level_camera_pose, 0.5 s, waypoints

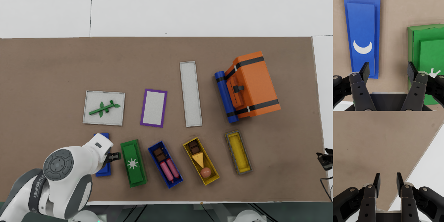R 592 707 -74, 12 99 8, 87 -14 47, 32. L -250 773 -101, 2 100 -9, 99 0 16, 64. Camera 870, -1 99 12, 100 1 0
R648677231512599508587486547032 L438693225502600491599500516064

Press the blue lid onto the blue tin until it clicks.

L426702226501600498600500509064
